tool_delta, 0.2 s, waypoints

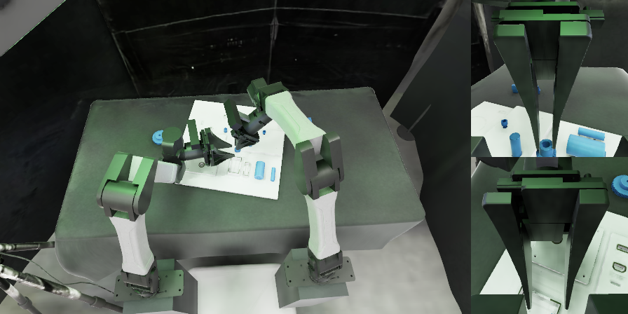R -5 782 510, -69 71 -16, -23 0 97, 12. L -35 797 499, 98 4 22, 22 1 -98, 36. Camera 889, -2 86 51, 100 2 0

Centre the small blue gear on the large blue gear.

R499500500500500500494 L501496511501500499501
